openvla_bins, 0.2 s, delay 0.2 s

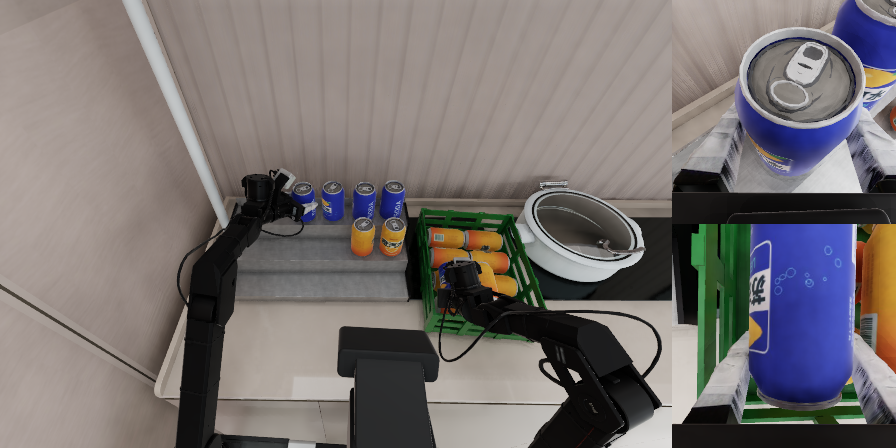R 319 186 822, 15 3 99, 99 -1 -15, 66. L -91 -72 883, 60 -29 74, 77 47 -44, 66. Camera 843, -1 -67 -75

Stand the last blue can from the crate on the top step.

128 128 128 128 128 128 64 128 128 128 128 128 128 77
